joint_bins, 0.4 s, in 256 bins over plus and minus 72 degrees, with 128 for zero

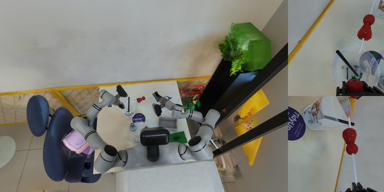R joints 45 83 -127 -108 -157 -55 143, 497 -74 221, 75 36 -55, 49 25 83, 5. L joints -55 -72 108 85 107 88 -165, 437 191 210, 30 -16 -94, -83 -52 -17, 40. Camera -148 41 1277, 52 -3 -85, -9 -100 -2

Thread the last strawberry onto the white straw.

128 128 128 128 128 128 128 0 119 116 133 106 126 118 166 0
